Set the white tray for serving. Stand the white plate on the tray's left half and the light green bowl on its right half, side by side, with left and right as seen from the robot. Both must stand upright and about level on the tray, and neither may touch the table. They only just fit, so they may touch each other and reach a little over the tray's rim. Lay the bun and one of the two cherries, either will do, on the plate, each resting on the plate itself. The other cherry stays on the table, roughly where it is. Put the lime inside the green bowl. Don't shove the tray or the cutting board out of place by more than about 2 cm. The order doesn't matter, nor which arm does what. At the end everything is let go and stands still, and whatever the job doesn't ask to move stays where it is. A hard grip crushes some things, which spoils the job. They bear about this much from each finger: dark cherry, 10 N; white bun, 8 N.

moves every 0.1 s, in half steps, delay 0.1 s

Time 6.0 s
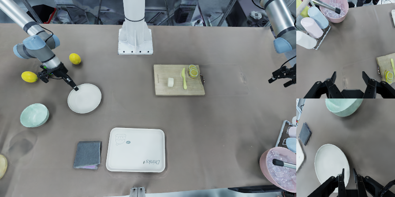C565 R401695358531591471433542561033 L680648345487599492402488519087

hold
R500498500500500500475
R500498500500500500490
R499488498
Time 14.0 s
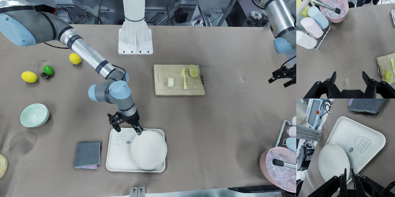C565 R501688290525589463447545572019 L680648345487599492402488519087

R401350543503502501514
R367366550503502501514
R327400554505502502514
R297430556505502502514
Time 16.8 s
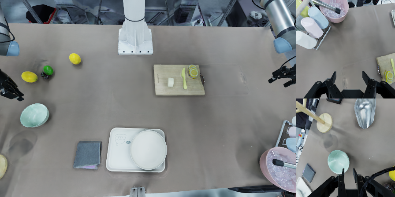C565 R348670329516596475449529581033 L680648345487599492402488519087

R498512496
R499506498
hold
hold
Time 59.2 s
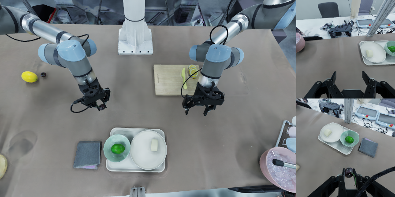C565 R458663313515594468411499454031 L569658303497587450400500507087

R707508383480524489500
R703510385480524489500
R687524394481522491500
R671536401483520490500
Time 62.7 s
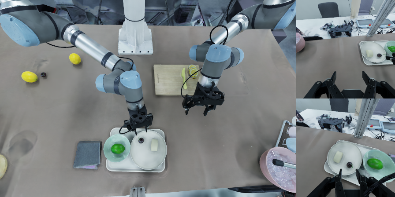C565 R504676288515587453405500470057 L569658303497587450400500507087

R477388536500500500524
R481416526498500501510
R484438518498500501506
R487460510
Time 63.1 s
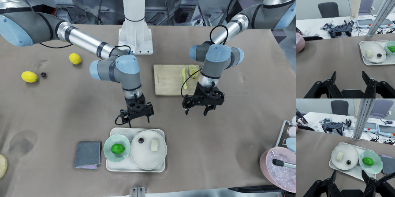C565 R502662293515587452405500470086 L569658303497587450400500507087

R489476505
R491488500
R492494497
R491498495
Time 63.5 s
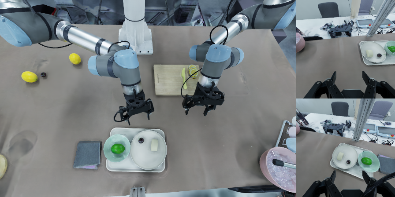C565 R501658294515586452405500470088 L569658303497587450400500507087

R491500495
R491500495
R494500496
hold
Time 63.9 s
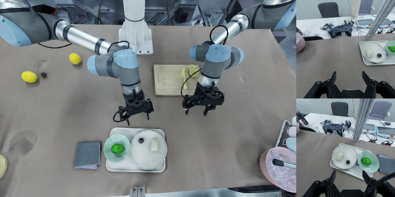C565 R501658294515586452405500470088 L569658303497587450400500507087

hold
hold
hold
hold
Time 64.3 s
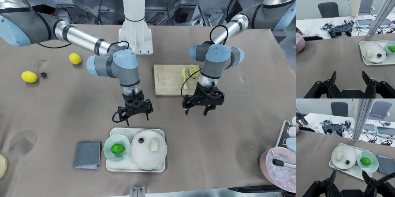C565 R500658294515586452405500470088 L569658303497587450400500507087

hold
hold
hold
hold
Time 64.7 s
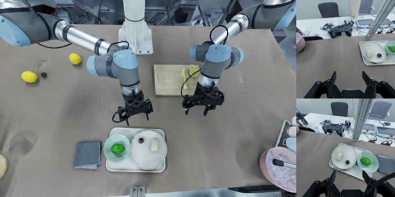C565 R500658294515586452405500470088 L569658303497587450400500507087

hold
hold
hold
hold
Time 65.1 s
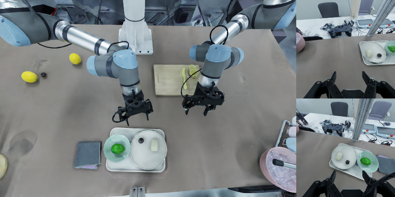C565 R500658294515586452405500470088 L569658303497587450400500507087

hold
hold
hold
hold
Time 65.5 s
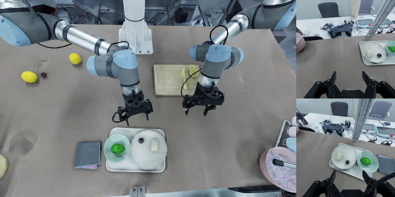C565 R500658294515586452405500470088 L569658303497587450400500507087

done
